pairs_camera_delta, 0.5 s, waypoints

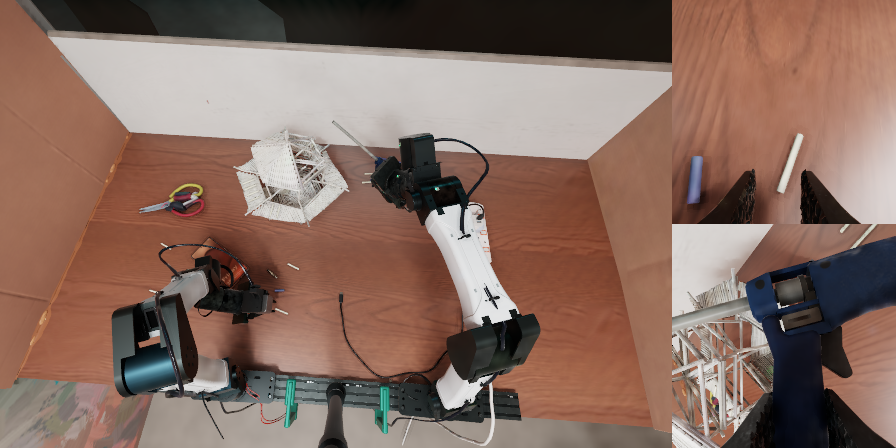R 99 -107 759, -36 -23 90, 64 64 42, 23. L -175 222 857, 75 29 59, -3 91 -41, 20. Camera 914, 0 -40 -92

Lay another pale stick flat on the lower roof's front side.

R: position x=+0 y=+0 z=+0 grip=-23 | L: position x=+10 y=+15 z=+24 rotation rx=+0.1 ry=+0.5 rz=-1.1 grip=+1
